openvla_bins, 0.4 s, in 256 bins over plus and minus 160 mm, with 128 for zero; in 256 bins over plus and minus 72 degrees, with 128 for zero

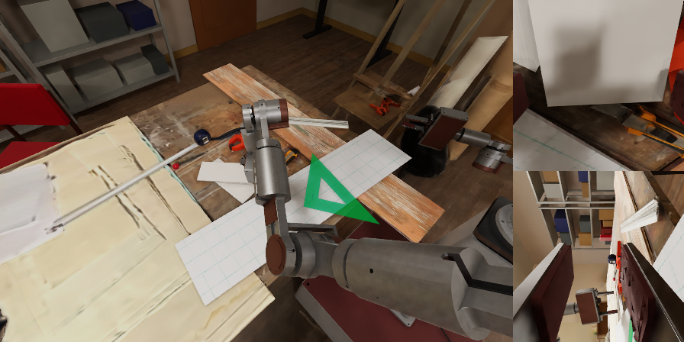R 572 -191 915, -91 -34 26, 0 61 79, 26. L 10 3 847, 11 45 89, 10 -89 44, 83. Camera 725, 0 -61 -79

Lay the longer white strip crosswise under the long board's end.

128 128 128 128 128 128 80 127 130 132 128 128 128 254
